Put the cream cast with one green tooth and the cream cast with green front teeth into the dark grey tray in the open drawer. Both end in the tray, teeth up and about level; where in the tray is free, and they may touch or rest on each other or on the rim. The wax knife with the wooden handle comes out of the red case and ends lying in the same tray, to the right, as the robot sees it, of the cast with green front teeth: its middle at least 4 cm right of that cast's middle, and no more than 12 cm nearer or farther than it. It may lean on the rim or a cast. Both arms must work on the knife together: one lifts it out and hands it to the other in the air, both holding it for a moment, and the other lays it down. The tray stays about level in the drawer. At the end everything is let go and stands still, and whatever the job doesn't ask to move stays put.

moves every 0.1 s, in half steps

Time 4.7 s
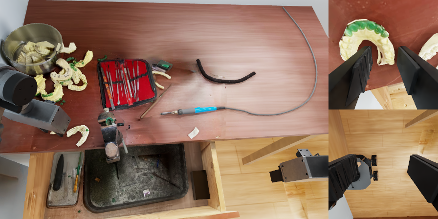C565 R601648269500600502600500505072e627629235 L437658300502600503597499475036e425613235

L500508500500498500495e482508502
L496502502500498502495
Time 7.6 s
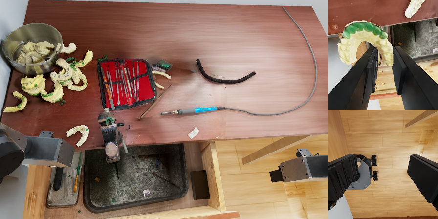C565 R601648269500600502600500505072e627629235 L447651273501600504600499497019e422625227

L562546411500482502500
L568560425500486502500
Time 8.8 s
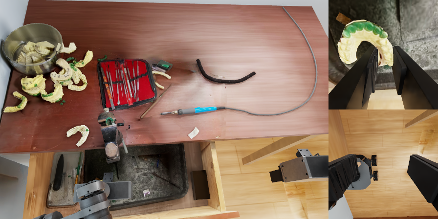C565 R601648269500600502600500505072e627629235 L477695260500600504600499507019e418632220

L498508500500498500514
L500502500500498500509e491492511
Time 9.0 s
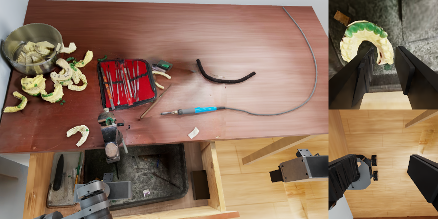C565 R601648269500600502600500505072e627629235 L477696259500600503600499508029e418632220

Le493492511
hold
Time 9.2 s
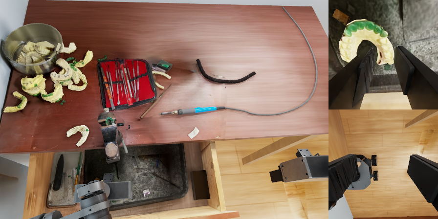C565 R601648269500600502600500505072e627629235 L477696259500600503600499508029e417631221

hold
hold
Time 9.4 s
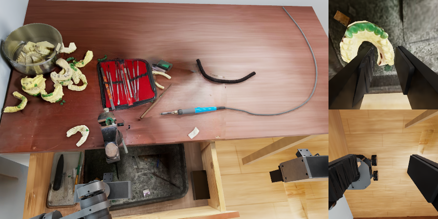C565 R601648269500600502600500505072e627629235 L477696260500600504600500508029e417631221

hold
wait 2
L498476496
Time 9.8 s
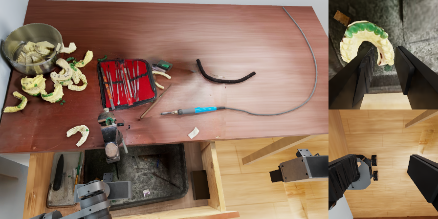C565 R601648269500600502600500505072e627629235 L477695259500600504600500508029e417631222

L499452494
L493426489
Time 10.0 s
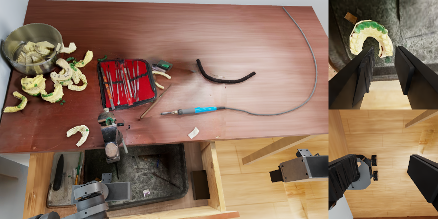C565 R601648269500600502600500505072e627629235 L477689258500600504600500508029e416630223

L485408483e481474535
L469398485500506498500e468468544
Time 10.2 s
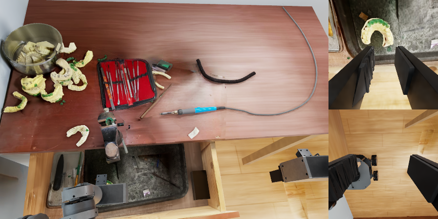C565 R601648269500600502600500505072e627629235 L474678256500600503600500507029e414627226

L450394494500512500500
L446394503500510500500
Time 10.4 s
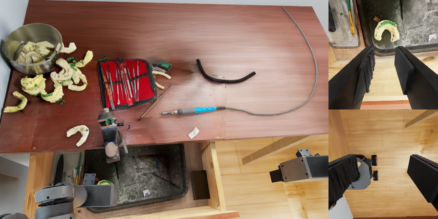C565 R601648269500600502600500505072e627629235 L468667255500600503600500503028e411624230

L445396509502510498500
L445402530502514498500
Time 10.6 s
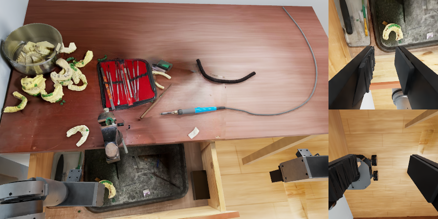C565 R601648269500600502600500505072e627629235 L462656257500600503600500498028e408620234

L446408548500516498500e466438549
L454426568502536500500e462430549
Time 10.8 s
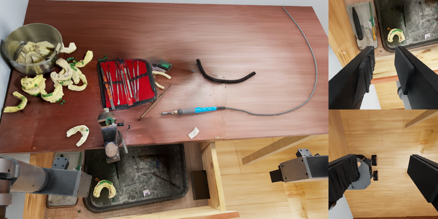C565 R601648269500600502600500505072e627629235 L456647263501600503599499488028e404614239

L463442581502558500500
L470458594500562500500
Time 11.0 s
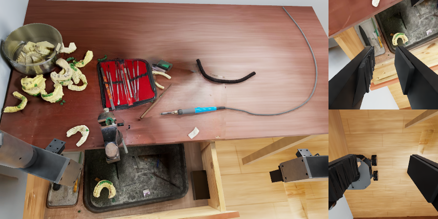C565 R601648269500600502600500505072e627629235 L453641272502600503593499464028e401606244

L473468608502562500500
L477488606502556500504
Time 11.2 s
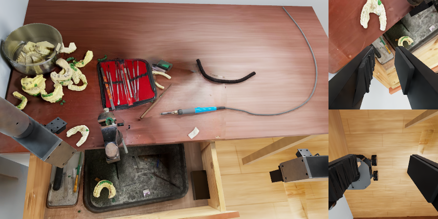C565 R601648269500600502600500505072e627629235 L450639284503600503581500442030e399599246

L482506597500550500500e515458511
L489524565500526502500e520484504
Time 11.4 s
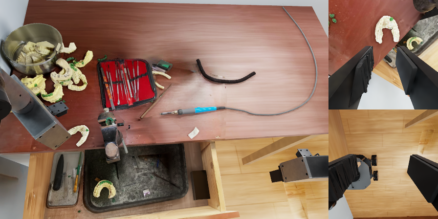C565 R601648269500600502600500505072e627629235 L448640294503600503571500430032e400595248

L495536538
L497522518
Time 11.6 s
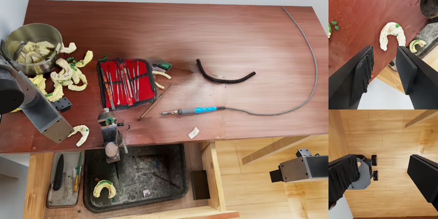C565 R601648269500600502600500505072e627629235 L448644297503600503571500429032e401595248

L498506502
hold
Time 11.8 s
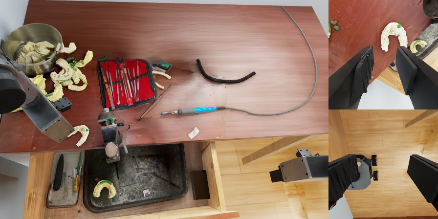C565 R601648269500600502600500505072e627629235 L448644297503600503571500430032e401595247

hold
L502532500500496500500
L504562500500490500500
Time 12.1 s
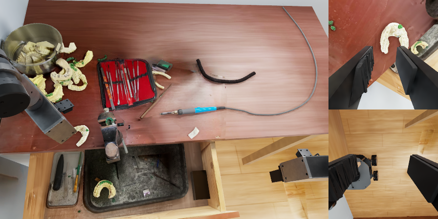C565 R601648269500600502600500505072e627629235 L448648297503600503572500431032e401597247

L502564498498494500500
L502556498
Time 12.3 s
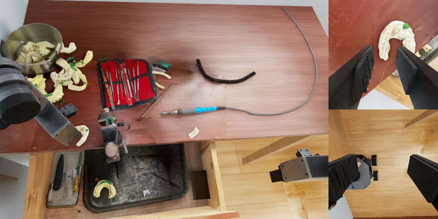C565 R601648269500600502600500505072e627629235 L449655297503600503574500432032e401600246

L500536498
L500520498
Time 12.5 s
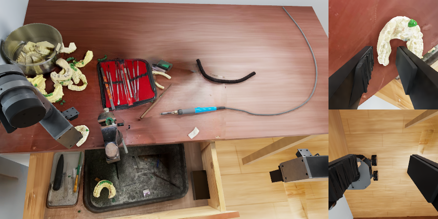C565 R601648269500600502600500505072e627629235 L448658297503600502574499432032e401602245

L500510500500500500495
L500502500500500500495
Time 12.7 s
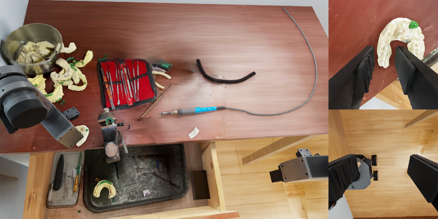C565 R601648269500600502600500505072e627629235 L449659297503600503574500432029e401602245

L500500500500500500493
L500500500500500500495
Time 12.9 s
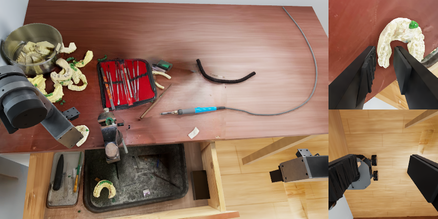C565 R601648269500600502600500505072e627629235 L449659297503600503574500432025e401602245

L500500500500500500493
L500502500500500500495
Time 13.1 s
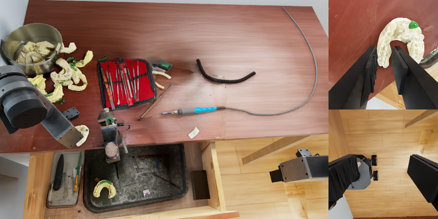C565 R601648269500600502600500505072e627629235 L449659297503600503574500432020e401602245

L500500500500500500493
L500500500500500500495
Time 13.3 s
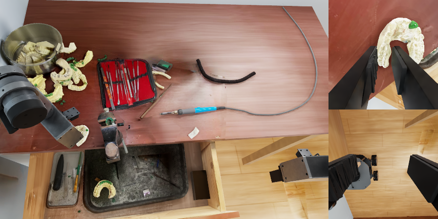C565 R601648269500600502600500505072e627629235 L449659297503600503574500432019e401602245

L500502500500500500493
L500500500500500500506
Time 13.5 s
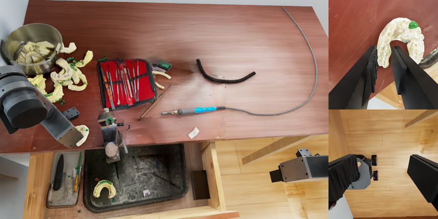C565 R601648269500600502600500505072e627629235 L449659297503600503574500432019e401602245

hold
L498478498
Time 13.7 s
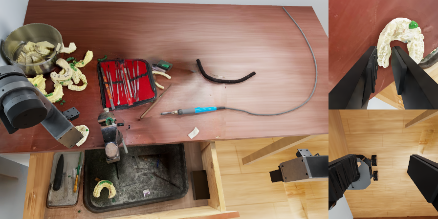C565 R601648269500600502600500505072e627629235 L448658297502600502573500432019e401602245

L496458496
L499452490e502494502
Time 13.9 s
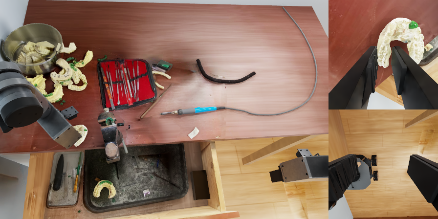C565 R601648269500600502600500505072e627629235 L448654296502600502573500432019e401601246

L497452488e502496502
L501474492
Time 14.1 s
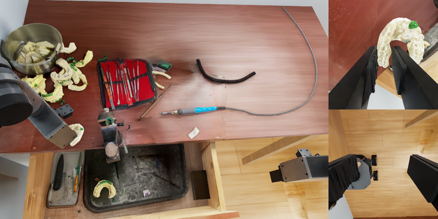C565 R601648269500600502600500505072e627629235 L448649295502600502573500432019e401601246

L500494498
hold
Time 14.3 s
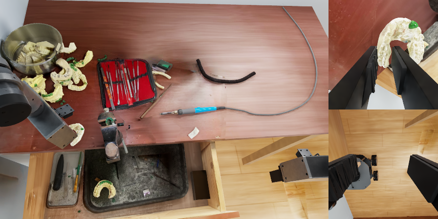C565 R601648269500600502600500505072e627629235 L448649295503600503573500432019e401601246

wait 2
L510500473500484500500
L518502447500470500500
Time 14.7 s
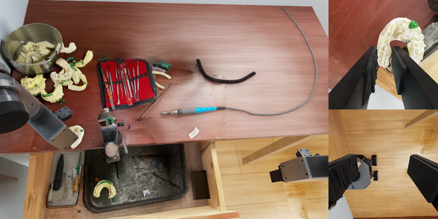C565 R601648269500600502600500505072e627629235 L449649291502600503579500439019e401603245

L531506416500458500500
L539506393500444500500
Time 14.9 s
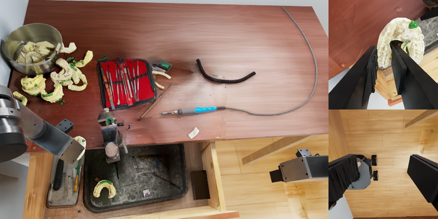C565 R601648269500600502600500505072e627629235 L452649281501600503590500456019e403609242

L545514391500440498500
L553524398500438498500
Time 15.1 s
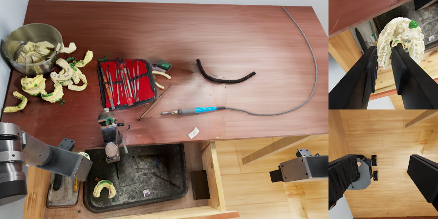C565 R601648269500600502600500505072e627629235 L457651269501600504598500480019e407615238

L561538415500442500500
L570550432500450500500
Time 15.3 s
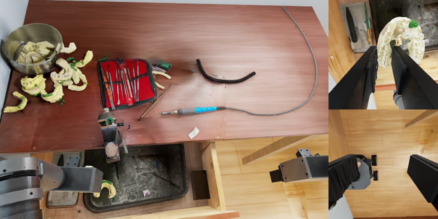C565 R601648269500600502600500505072e627629235 L464655261500600504600500502019e413621233

L578568454498470500500
L585582471498488500500
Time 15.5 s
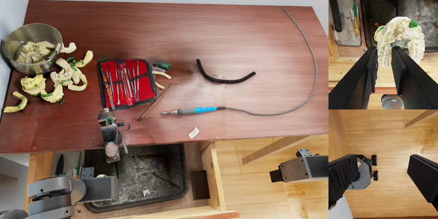C565 R601648269500600502600500505072e627629235 L473663257500600504599499511019e418623229

L579590493500492500500e529498488
L575594510500492500500e530484497
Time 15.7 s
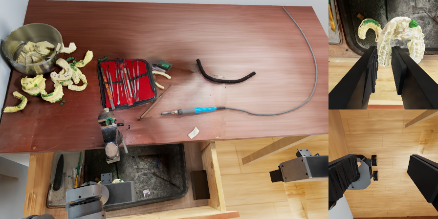C565 R601648269500600502600500505072e627629235 L483674257501600503599499515019e422623227

L547596514
L525600512
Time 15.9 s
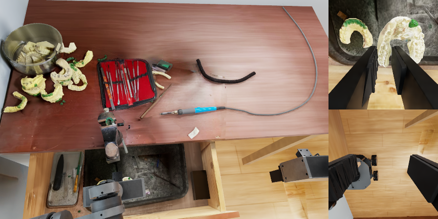C565 R601648269500600502600500505072e627629235 L487684259501600504599498517019e424623226

L510580505
L500554502
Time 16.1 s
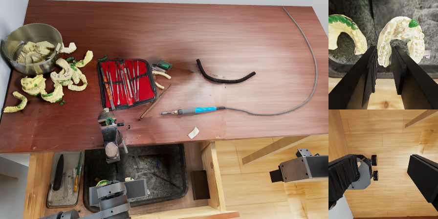C565 R601648269500600502600500505072e627629235 L488692259500600504599499517019e425623225

L500532500e495490512
L498518500e493484517
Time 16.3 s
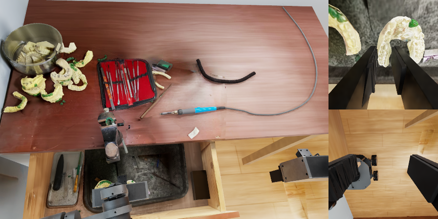C565 R601648269500600502600500505072e627629235 L489696258500600503599499516019e425623226

L496508506502500502514
L498502502500498502509
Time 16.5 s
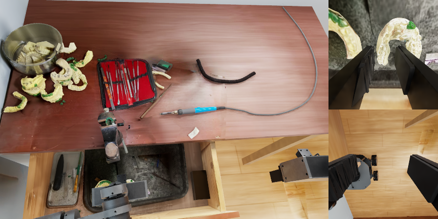C565 R601648269500600502600500505072e627629235 L488696259500600503599500516029e424622227

hold
hold
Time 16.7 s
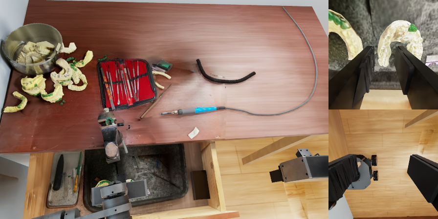C565 R601648269500600502600500505072e627629235 L488696259499600503599500517028e424622227

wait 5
L500474500
L500448500
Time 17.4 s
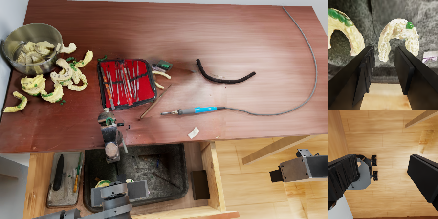C565 R601648269500600502600500505072e627629235 L488692258499600503599500517028e424621228

L500420494
L495398492e483462537
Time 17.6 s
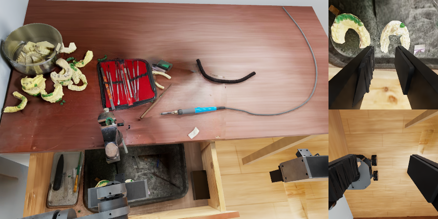C565 R601648269500600502600500505072e627629235 L488683257499600503599500517028e423618230

L491386493504500496500e478454542
L484380497506500499500
